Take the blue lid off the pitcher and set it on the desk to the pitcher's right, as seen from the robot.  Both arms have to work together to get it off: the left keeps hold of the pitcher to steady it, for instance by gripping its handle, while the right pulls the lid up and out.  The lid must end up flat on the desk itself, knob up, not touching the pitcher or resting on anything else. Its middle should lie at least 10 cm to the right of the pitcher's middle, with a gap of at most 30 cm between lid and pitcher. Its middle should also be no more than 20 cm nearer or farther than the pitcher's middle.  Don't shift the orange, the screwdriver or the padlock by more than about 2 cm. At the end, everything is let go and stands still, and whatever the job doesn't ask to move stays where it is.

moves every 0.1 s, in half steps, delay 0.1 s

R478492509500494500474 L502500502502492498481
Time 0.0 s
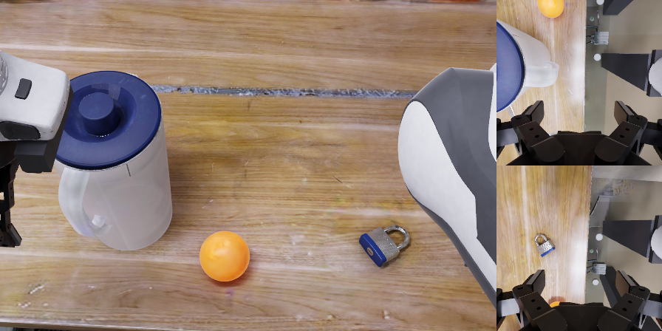C556 R560647327501600498497498400085e557562210 L440646333500600498494498400085e432562216

R457482519500486500474 L502498502504484496481
R430478530500478500476 L504498504506476492481
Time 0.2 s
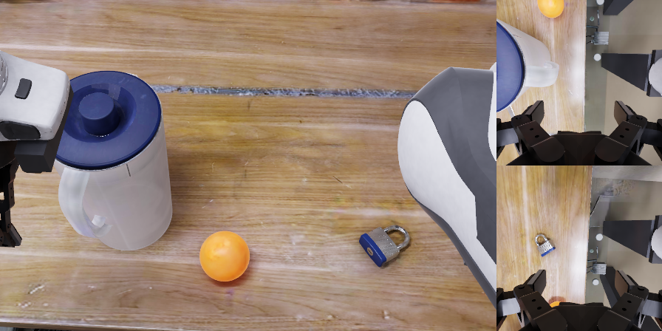C556 R560647327501600499497499400075e557562210 L440646333500600498495498400078e432562216

R410480535498472502492 L506498504507470490495
R400484540496470502500 L508500504509466487500
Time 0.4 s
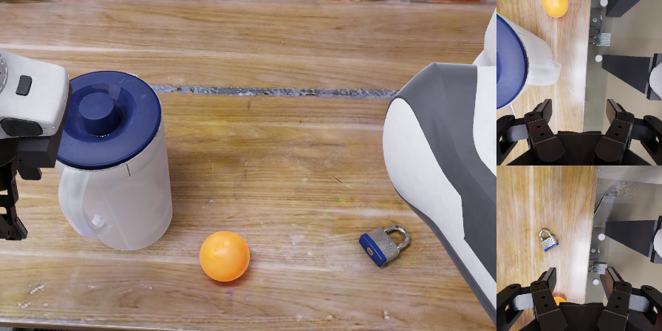C556 R556644329502600501502501400059e558562210 L440646334501600499500499400066e432562216

R426494532494478502500 L506500500507474490500
R426498534494478502500 L504502496507472490500
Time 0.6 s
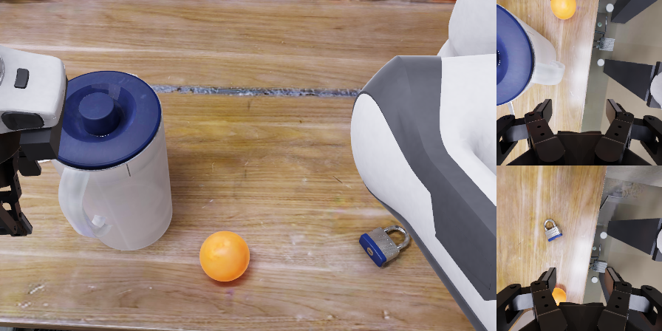C556 R550643331502600502508501400059e558561211 L441645334502600501505501400066e432562215

R422500537492478502500 L506504494507470490500
R410500541494474502500 L508506496509466487500
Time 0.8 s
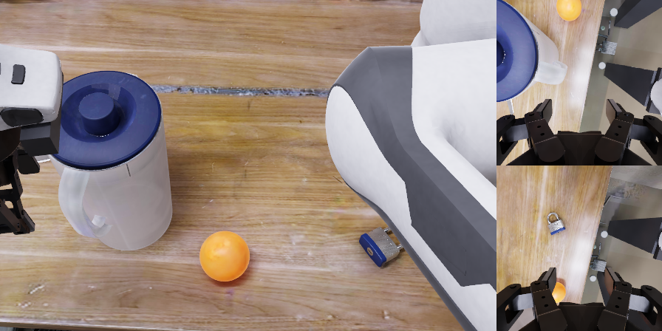C556 R544642333502600501514501401059e559560215 L441645335504600502512502401066e432562215

R426500534494478502500 L506506494507474490500
R422502537494478502500 L506506494509474489500
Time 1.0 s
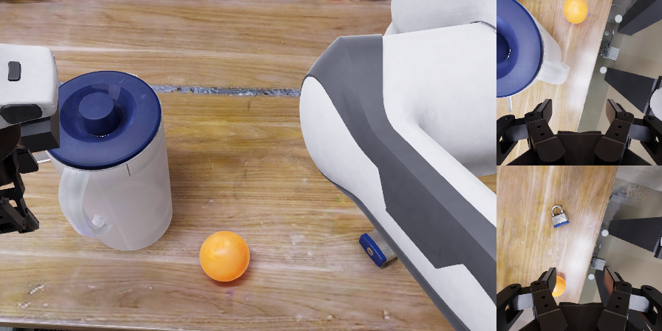C556 R539641335502600501520501402059e559558218 L441645335506600504519503402066e432563214

R420504539496476502500 L506506494509472489500
R408502543496474502500 L508506496509466489500
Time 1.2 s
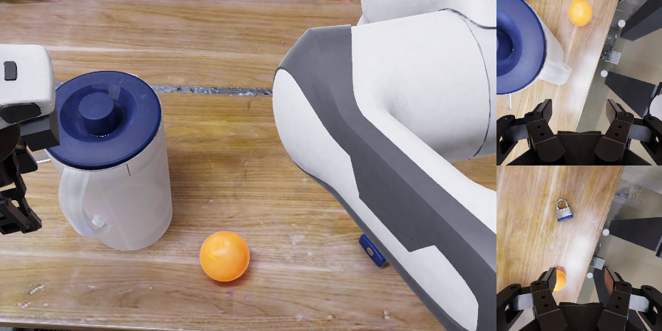C556 R534641337502600501525500403059e559557221 L442645336508599506525504403066e433563213

R426504536496478502500 L506506494508474492500
R422506537494478502500 L506508494508472492500
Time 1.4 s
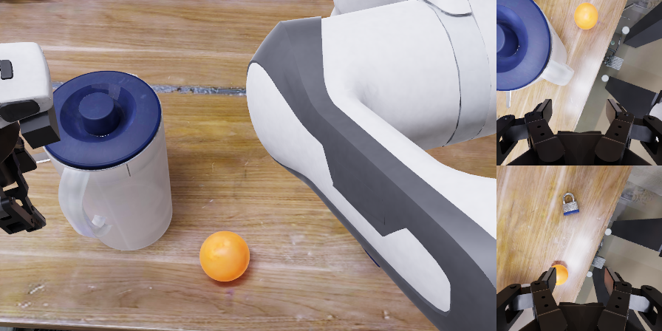C556 R528640340502600501531500405059e558556225 L442645336510599508531505405066e433564212

R418506539494476502500 L506508496510470491500
R406506543496474502500 L508508496509466489500
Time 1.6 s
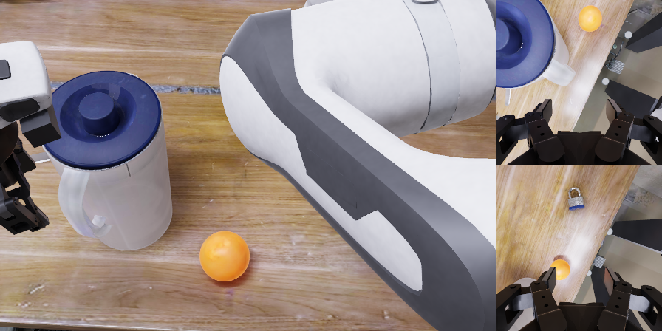C556 R524640342502600501536500407059e558555228 L442645336511599510537506407066e434564211

R424506536496480502500 L506508494508474492500
R420508537496478502500 L504508494508474492500
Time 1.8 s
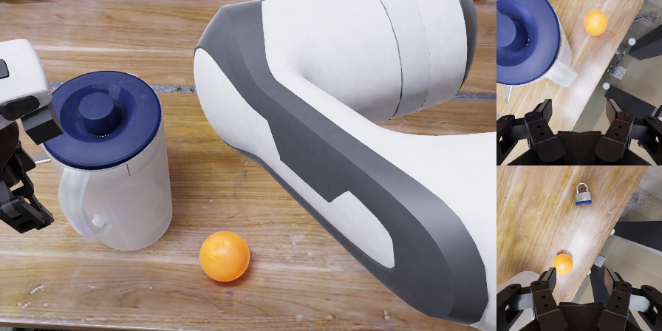C556 R518640344502600501541500409059e557555232 L443646337512598513543506410066e434565210

R418508539496476502500 L504508496510470491500
R408508543496472502500 L506508496509466489500
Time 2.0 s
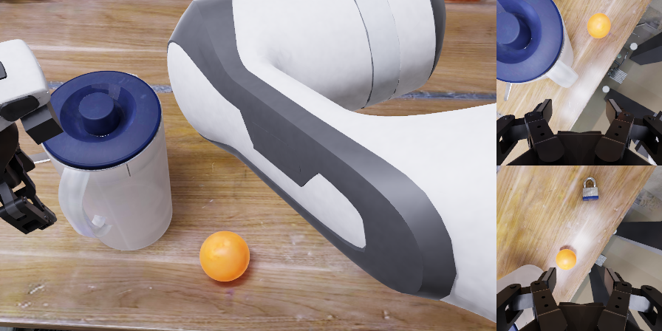C556 R514640346502600501544500410059e556554235 L443646337513598514546507412066e435565209

R426508534496478502500 L504508494508474492500
R422510537496478502500 L504508492508474492500
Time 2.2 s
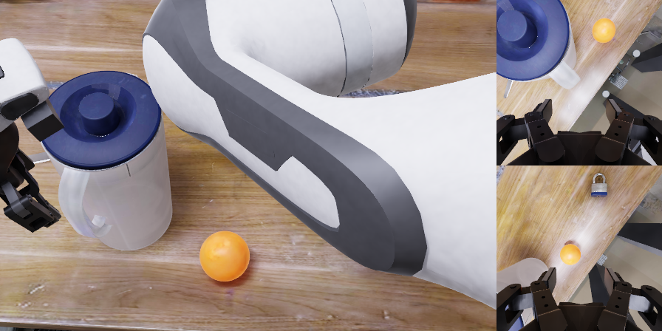C556 R507640349501600501551500414059e555554240 L443646337514598517554507416066e435566208

R420510541496476500500 L504508494510470491500
R410508545496472500500 L504508496509466489500
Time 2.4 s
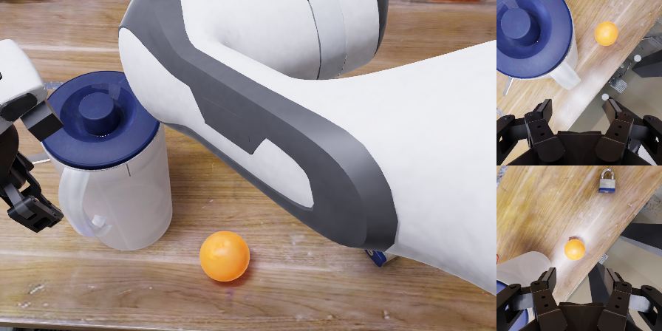C556 R502640351500600501555500417059e553554244 L444646337515597519558507419066e436567206

R428508538498478498500 L502508494508474494500
R426510540498478498500 L502508494508472494500
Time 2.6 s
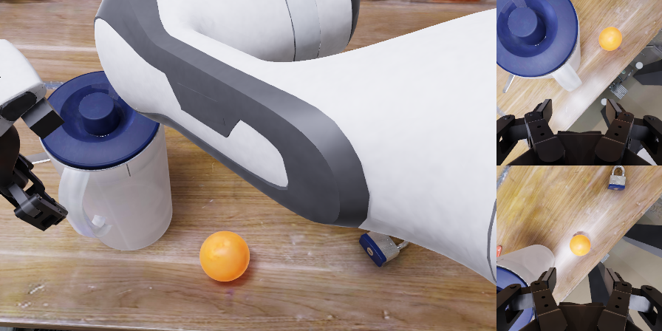C556 R496640353499600501560501420059e552554248 L444646338515596522564507424066e437568205

R424512542498476496500 L502508496510470491500
R415510547498472496500 L502510496509466489500
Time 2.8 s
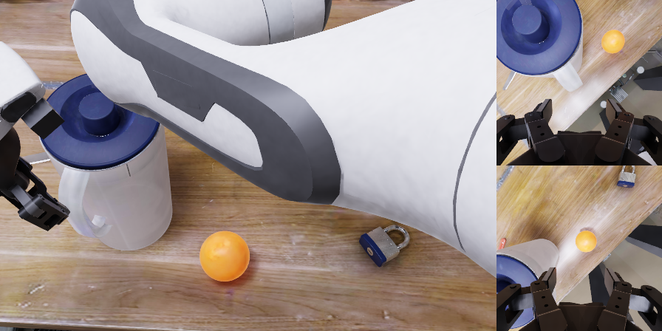C556 R491640355499600500564501423059e550554253 L444647338515596524568507427066e437569204

R432510538498478496500 L500510494508474492500
R430512538498476496500 L500510492508472492500
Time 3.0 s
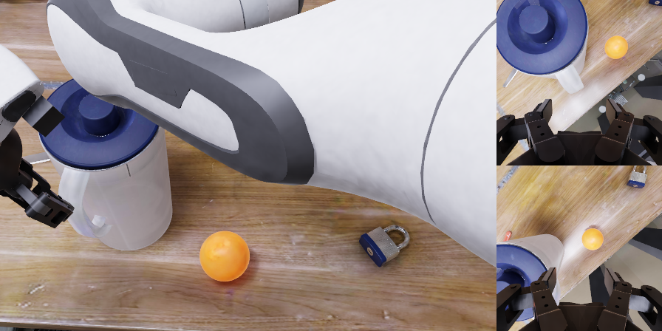C556 R485640358498600501568502427059e549555257 L445647338515595526573507432066e438569203

R428512540498474494500 L500508494510470491500e536530468
R418510543498472494500 L500508496510466491500e538532466
